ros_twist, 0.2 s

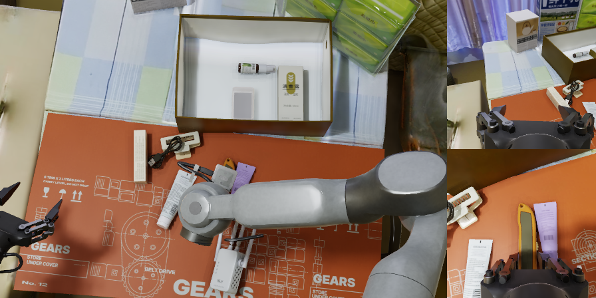R 360 0 17, 26 -2 -97, -24 -97 -5, 33. L 293 332 222, 77 -22 -60, -27 -96 0, 89. Camera 120 -37 1329, 26 3 -97, 11 -99 0

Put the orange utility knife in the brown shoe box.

right_twist: {linear: {x: 0.004, y: 0.014, z: 0.112}, angular: {x: 0.00, y: 0.00, z: 0.00}}
right_gripper: {position: 0.000}
left_twist: {linear: {x: 0.000, y: 0.000, z: 0.000}, angular: {x: 0.00, y: 0.00, z: 0.00}}
left_gripper: {position: 0.089}
